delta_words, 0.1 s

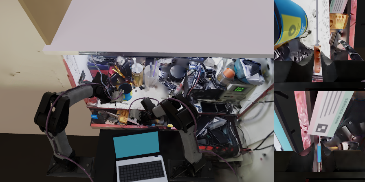R 40 1008 380, -46 88 5, 8 -1 100, 15. L -167 866 473, 51 85 11, -14 21 -97, 16. Camera 1051, -1 84 54, 100 1 0

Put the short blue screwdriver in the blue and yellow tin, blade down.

R left 1 down 3 away 3 tipaway 0 close 1 L close 16
